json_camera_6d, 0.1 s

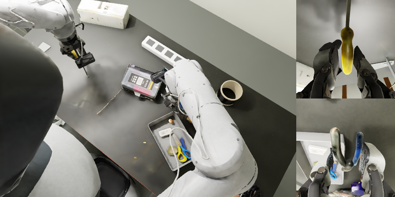R 108 22 929, -1 35 94, 86 -48 19, 44. L -296 -179 966, 0 36 93, -85 49 -19, 18. Camera 961, 0 -35 -94
{"right": {"position": [0.108, 0.022, 0.929], "rotation": [-0.515, -0.804, 0.298, 0.857, -0.478, 0.193], "gripper": 0.044}, "left": {"position": [-0.296, -0.179, 0.966], "rotation": [0.523, 0.796, -0.303, -0.852, 0.489, -0.186], "gripper": 0.018}}

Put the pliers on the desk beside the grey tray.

{"right": {"position": [0.119, 0.000, 0.953], "rotation": [-0.544, -0.786, 0.294, 0.839, -0.509, 0.193], "gripper": 0.000}, "left": {"position": [-0.297, -0.179, 0.966], "rotation": [0.524, 0.796, -0.303, -0.852, 0.490, -0.185], "gripper": 0.000}}
